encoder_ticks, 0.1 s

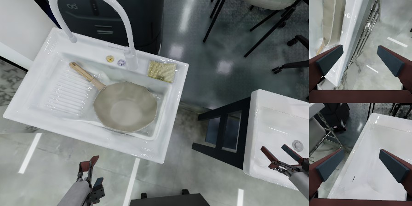R joints 110 -79 -88 -77 15 52 -6, 694 -385 216, 71 1 -70, 1 -100 -1, 78. L joints -115 -73 142 -90 -12 80 36, 672 284 231, 38 2 -93, -92 -5 -38, 78. Torso joints 644. Base. Camera 783 92 714, 23 -5 -97, -7 -100 3
3297,1150,1047,1173,2217,2639,1979,78,742,1218,3667,1020,1912,2953,2459,78,644,0,0,2048

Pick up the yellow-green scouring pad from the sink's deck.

3297,1150,1047,1173,2217,2639,1979,78,742,1218,3667,1020,1912,2952,2459,78,644,10,3,2042
